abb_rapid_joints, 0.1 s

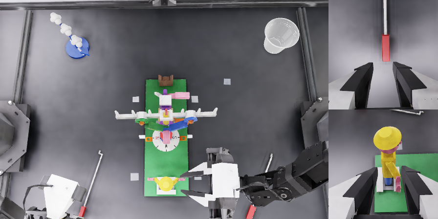R joints 29 2 44 -115 29 134, -128 -49 133, 2 87 -50, 100 -2 -1, 26. L joints -47 8 30 12 59 -126, -208 223 62, 19 -5 -98, -29 -96 -1, 22. Camera -156 -7 800, 29 1 -96, -1 -100 -1
T_ROB_R: MoveAbsJ [29.2,2.1,44.5,-114.8,29.2,134.4], vmax, fine, tool0;
T_ROB_R: g_MoveTo 26.0;
T_ROB_L: MoveAbsJ [-47.0,7.7,30.3,11.8,58.8,-126.3], vmax, fine, tool0;
T_ROB_L: g_MoveTo 22.5;

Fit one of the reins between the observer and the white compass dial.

T_ROB_R: g_MoveTo 26.8;
T_ROB_L: MoveAbsJ [-51.1,11.9,26.6,16.8,63.9,-132.9], vmax, fine, tool0;
T_ROB_L: g_MoveTo 24.0;
